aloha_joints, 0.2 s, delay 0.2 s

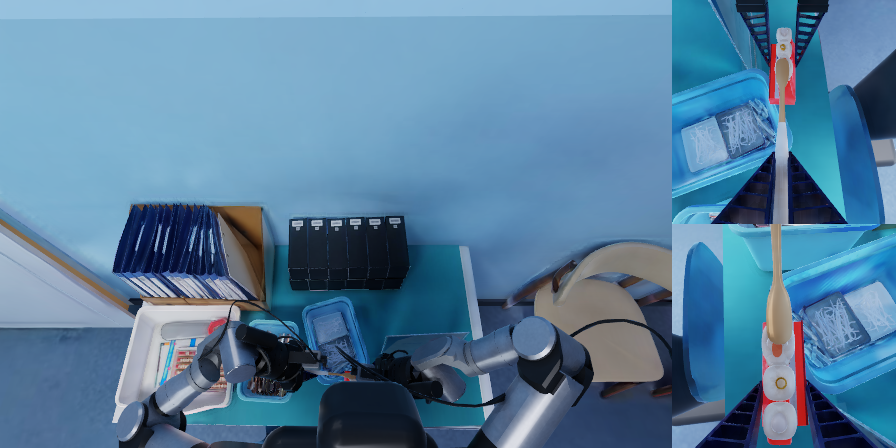R joints 60 -156 -46 -142 -28 15 -35, 226 -52 156, 5 57 -82, 100 -9 0, 38. L joints -25 57 -13 -138 88 84 121, 235 84 218, -4 -62 -79, -100 7 0, 13. Camera 57 15 1343, 49 1 -87, 1 -100 -1
[-0.436, 0.990, -0.220, -2.402, 1.538, 1.470, 2.108, 0.12, 1.054, -2.717, -0.799, -2.482, -0.492, 0.256, -0.611, 0.37]

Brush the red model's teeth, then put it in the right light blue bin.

[-0.132, 1.079, 0.022, -2.466, 1.501, 1.374, 2.043, 0.07, 1.122, -2.725, -0.897, -2.496, -0.497, 0.372, -0.523, 0.00]
